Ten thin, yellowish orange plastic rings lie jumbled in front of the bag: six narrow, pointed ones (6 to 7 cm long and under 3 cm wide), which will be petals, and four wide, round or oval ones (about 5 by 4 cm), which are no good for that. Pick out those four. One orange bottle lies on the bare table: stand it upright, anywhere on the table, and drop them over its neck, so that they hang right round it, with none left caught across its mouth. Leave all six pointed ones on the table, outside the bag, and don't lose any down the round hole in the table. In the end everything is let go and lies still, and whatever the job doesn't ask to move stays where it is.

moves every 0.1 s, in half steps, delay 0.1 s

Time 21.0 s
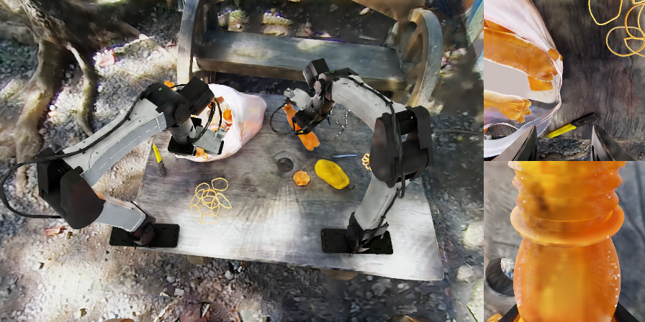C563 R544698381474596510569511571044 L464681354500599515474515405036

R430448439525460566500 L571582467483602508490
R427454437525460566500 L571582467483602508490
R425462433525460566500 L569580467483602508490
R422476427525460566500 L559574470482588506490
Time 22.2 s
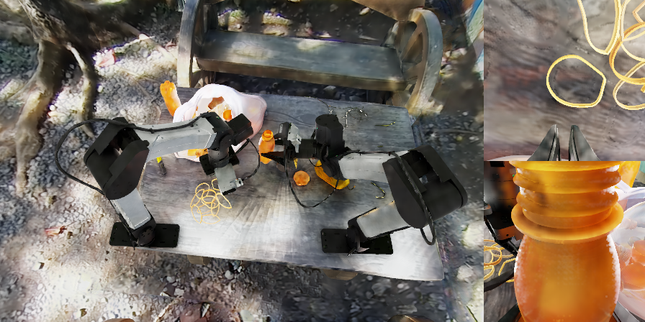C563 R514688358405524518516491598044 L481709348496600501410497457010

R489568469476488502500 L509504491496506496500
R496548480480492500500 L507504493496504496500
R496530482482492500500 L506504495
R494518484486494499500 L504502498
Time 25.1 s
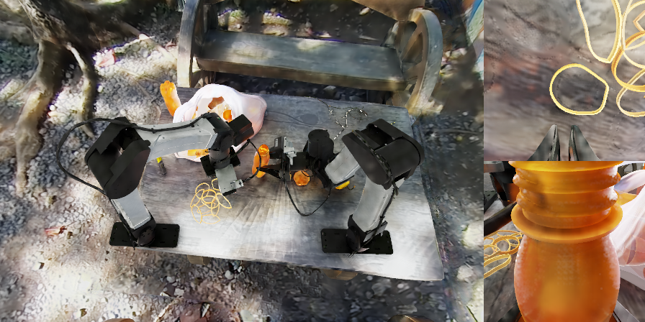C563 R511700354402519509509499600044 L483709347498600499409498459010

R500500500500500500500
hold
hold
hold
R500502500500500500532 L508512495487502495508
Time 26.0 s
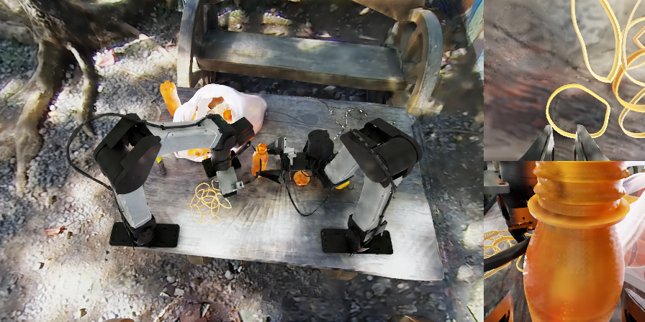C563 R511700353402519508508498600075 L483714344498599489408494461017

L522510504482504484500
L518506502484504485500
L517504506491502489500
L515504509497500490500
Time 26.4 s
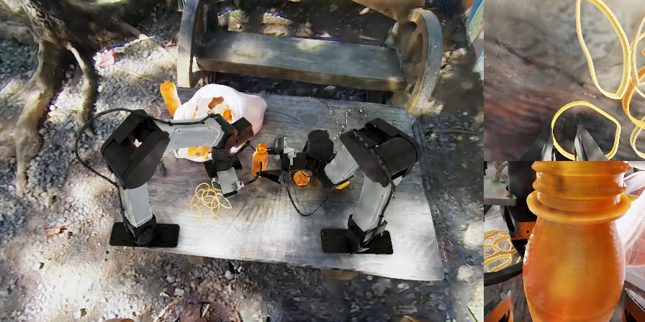C563 R511700353402519508508498600076 L485717343501598481407494463017

L513506509499500492500
L507508507497500494500
L502508504
L500506502
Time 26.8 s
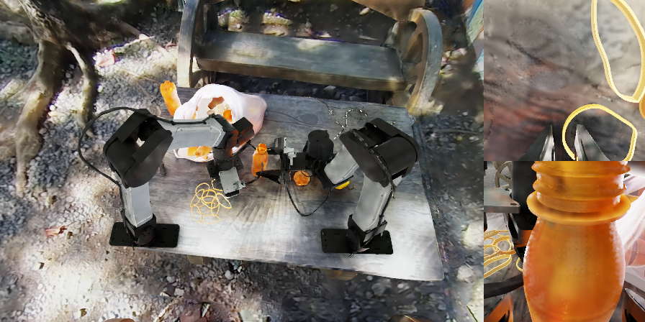C563 R511700353402519508508498600076 L486719344504598481407497463017

L500504502
L500504502
L500504502
L500504502
L500504502
L500504502
L500504502
R524482498498504498500 L500504502498500496495
R546464495496508496500 L500504502498500496495
R580430494500516496500 L498504502496500496495
R600408498506522499500 L496504500496500498495
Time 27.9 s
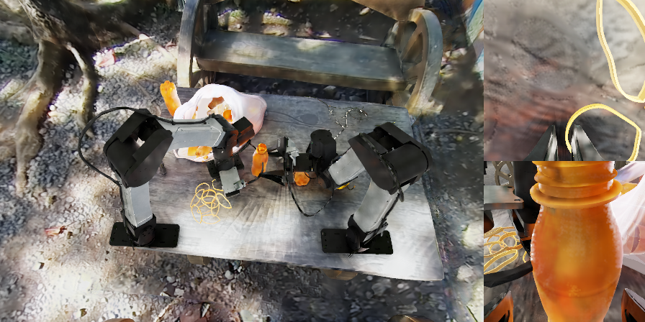C563 R515699352403523509511507599076 L487719344505598481407498464013

R612400495514532501500 L496504498498500500495
R614404493518536502500 L494504499498500502495
R592426491518530502500 L492486499498500504495
R568446493516522500500 L492466499
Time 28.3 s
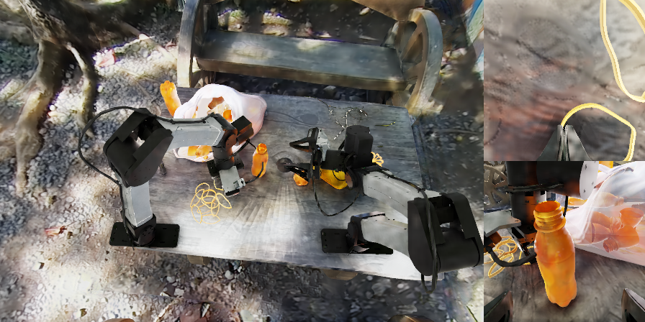C563 R534684352407524529532507595076 L487719344507598479407499464003

R536474494510510499500 L502420502502494502500
R516482498512504499500 L521378510508490495500
R506488499510500499500 L540342514513484491509
R506490499508500499500 L549322511517478488500
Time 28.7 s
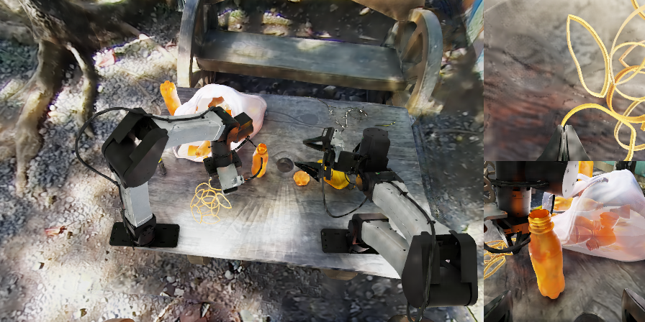C563 R540681351410524536538505592076 L485709342501596474408490462003

R506490501508500499500 L555320511517472488500
R506490501506500499500 L559326508515468488500
R504492500 L565364524513446489500
R502492502 L568406535509424489500
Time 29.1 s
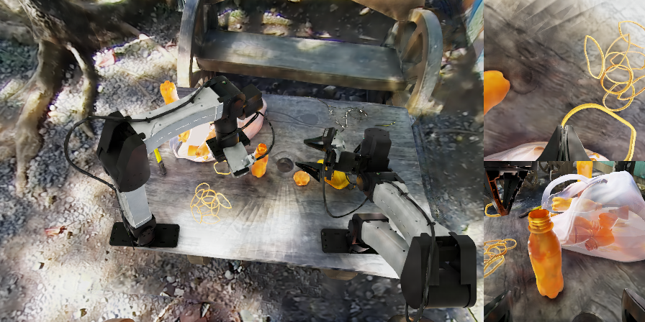C563 R540680351410523537538504592076 L492682344507598479413495451003

R500492502 L570448541501410494500
R500494502 L571462543496402496500
R500494502 L587464546496412496500
R500494502 L601466548495424494500
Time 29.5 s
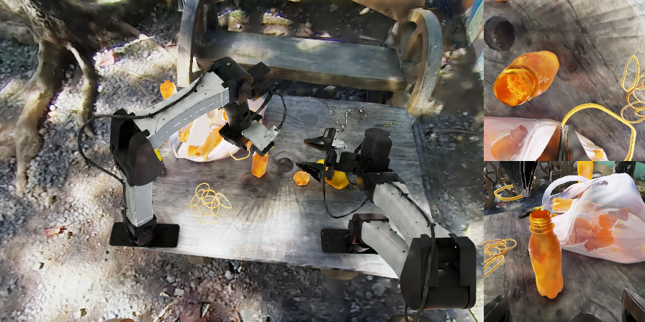C563 R540680351410523537538503592076 L504675353516598487440500420003

R500496502 L584484532498448496500
L556500516498464496500
L528494501500480498500
L518480496504488496500
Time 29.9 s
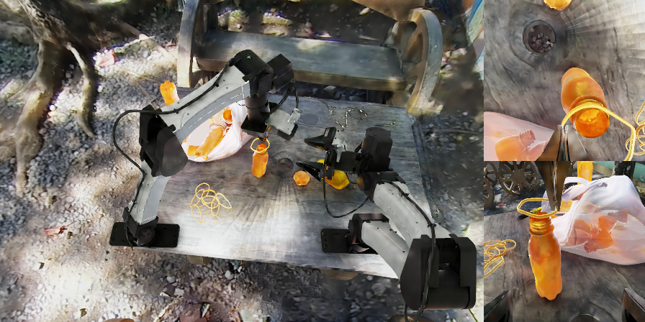C563 R540679351410523537538502592076 L515676359518598489462496408003

L516476494505494493500
L511476493506496495500
L512476495506498495500
L512476495506498495500
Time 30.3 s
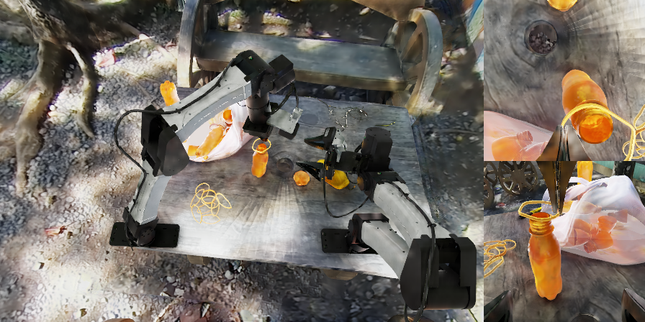C563 R540679351410523537538502592076 L515676359519598489465496406003

L508480495506498495500
L502488498
L498490500
L498490500
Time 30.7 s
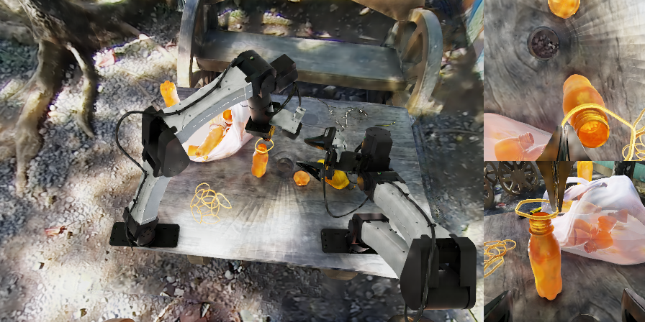C563 R540679351410523537538502592076 L517675359520598490466497406003

L498490500
L498490498
L498490498
L498492496
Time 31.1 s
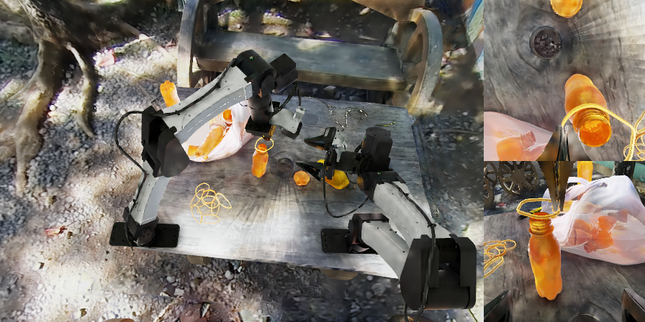C563 R540679351410523537538502592076 L517674359520598491466499406003

L498498496
L498504498
L498506498
L500504500
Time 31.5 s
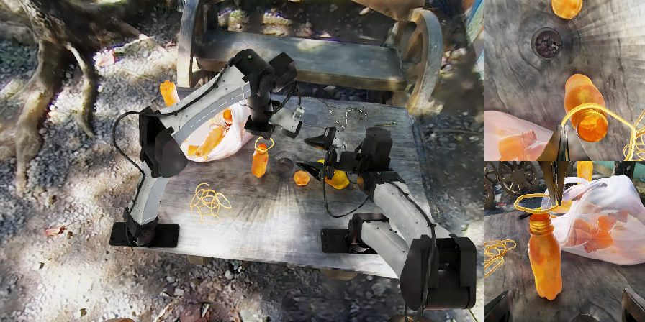C563 R540679351410523537538502592076 L517673359521597492466500406003

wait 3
L499506506
L497510512
L497518512
L497526508
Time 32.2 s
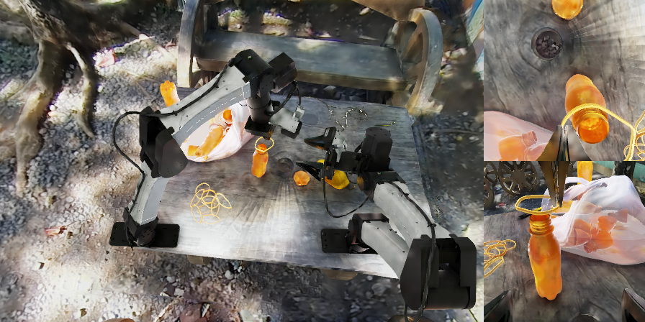C563 R540679351410523537538502592076 L517674359521597492466500406003

L496526504
L494518503
L494514503
L494514503
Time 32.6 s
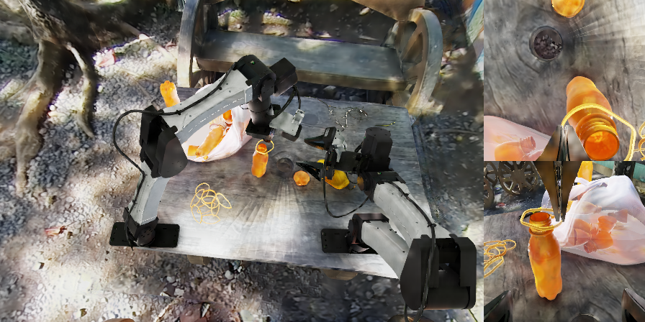C563 R540679351410523537538502592076 L517678359520598491466499406003

L494512503
L494506503
L494500503
L496496504
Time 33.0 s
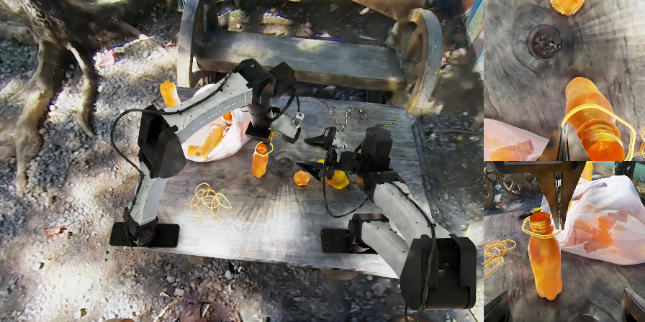C563 R540679351410523537538502592076 L517681359520598491466498406003

L496496504
L496496504
L496496504
L496496504
L496498504
L496500504
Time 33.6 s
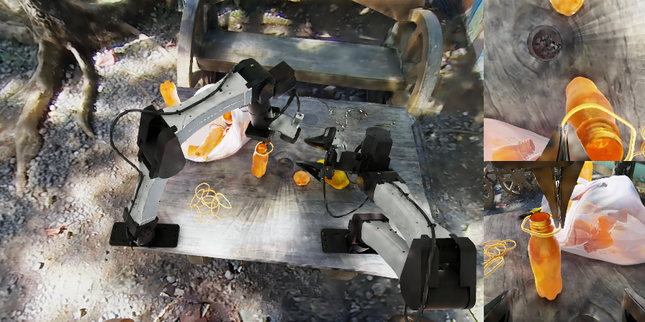C563 R540679351410523537538502592076 L517680359520598492465499406003

L496502504
hold
hold
hold
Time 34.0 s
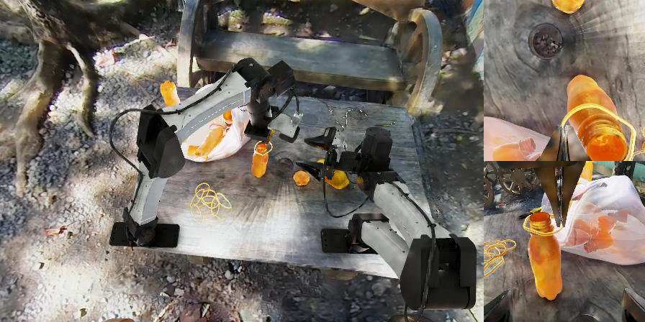C563 R540679351410523537538502592076 L517680360520598492465499406003

hold
L502498500498500500514
L502500500498500500507
L502498502
L504498504
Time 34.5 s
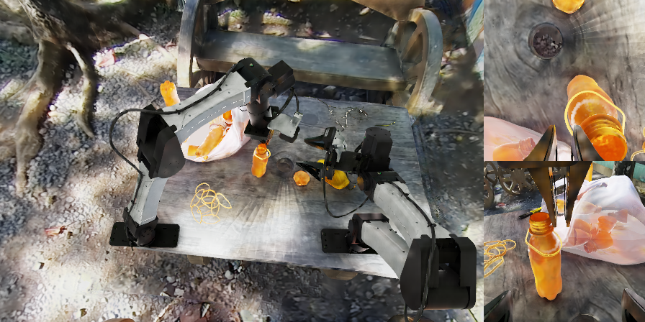C563 R540679351410523537538502592076 L516680360520598492465499406012

L505470506
L505444508
L466458485502502502500
L426492461503504508500
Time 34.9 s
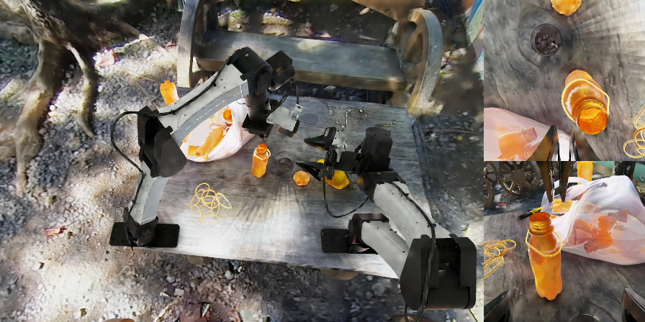C563 R540679351410523537538502592076 L515672359521597492465500406010

L383526435504508518500
L368530431510510517500
L369554435512512521500
L375582440513512525500
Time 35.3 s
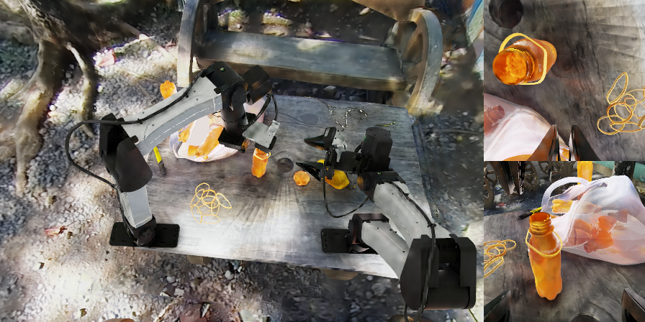C563 R540679351410523537538502592076 L497675348515598492462498407010

L397618454511512525500
L414640464509510525500
L431642471507510525500
L439636470505510526500
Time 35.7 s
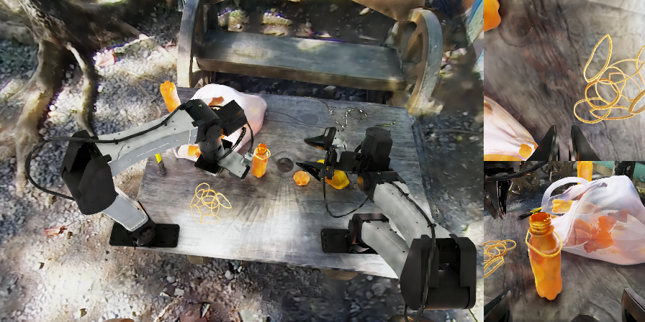C563 R540679351410523537538502592076 L481693340507600496458500409010

L458600482506508518500
L475572488503506514500
L487538495503504510500
L489524495501504508500
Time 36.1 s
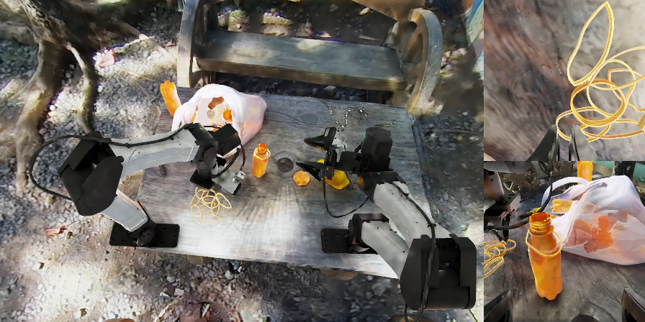C563 R540679351410523537538502592076 L476708338502600498457499410010

L491520493501504508500
L491518493501504508500
L493514495501504508500
L493514495501504508500
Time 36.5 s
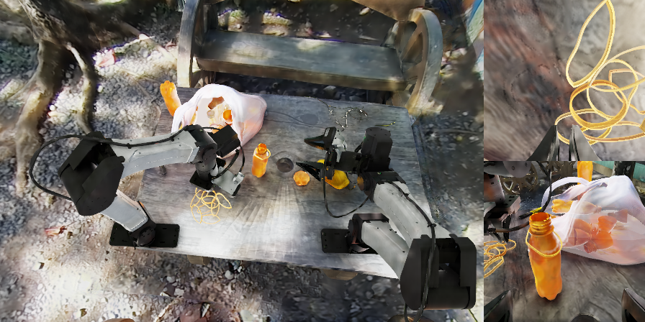C563 R540679351410523537538502592076 L475709338501600499456499410010

L494512497499502508500
L496512496499502506500
L498508498
L498504498
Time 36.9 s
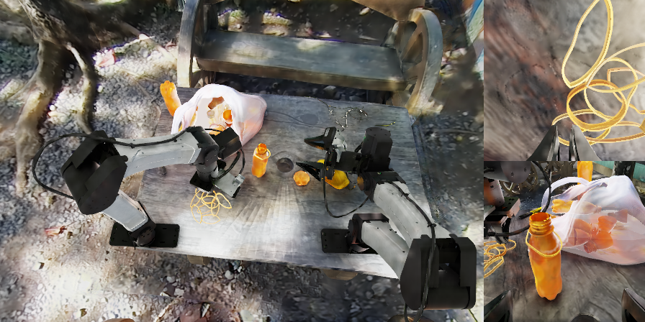C563 R540679351410523537538502592076 L475710337499600499455498411010

hold
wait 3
L502506498500512500500
L502514496500526500500
L501518494500536500500
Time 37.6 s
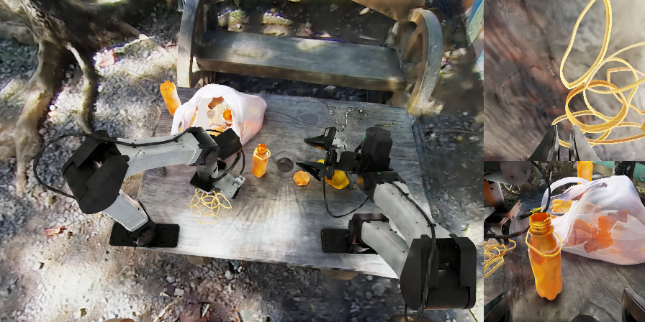C563 R540679351410523537538502592076 L475711337498600499453498412010

L501520494500540502500
L502520496500538500500
L502520496498534500500
L500514496498526500500
